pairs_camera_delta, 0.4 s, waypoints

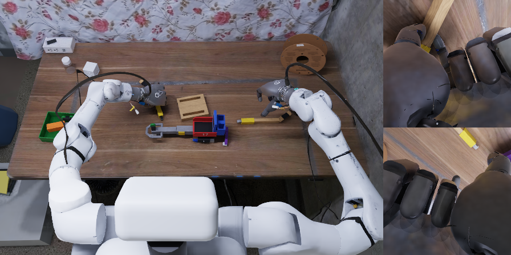R 269 -77 1223, 0 50 87, 1 87 -49, 54, tips -60 -130 237, -57 -196 237, -23 -145 131, -4 -146 130, 13 -153 123. L -158 -108 1486, -14 0 99, 93 -34 13, 14, tips -56 160 215, -58 184 215, -29 158 121, -10 158 117, 5 162 110. Camera 1252, 0 -50 -87

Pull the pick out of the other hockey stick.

R: position x=-76 y=+19 z=-50 rotation rx=+9.6 ry=-19.2 rz=-10.2 grip=+3 thumb thumb_x=+0 thumb_y=+0 thumb_z=+0 index index_x=+0 index_y=+0 index_z=+0 little little_x=+0 little_y=+0 little_z=+0 | L: position x=+35 y=+5 z=-115 rotation rx=-4.4 ry=+12.7 rz=-2.2 grip=-14 ring ring_x=+0 ring_y=+0 ring_z=+0
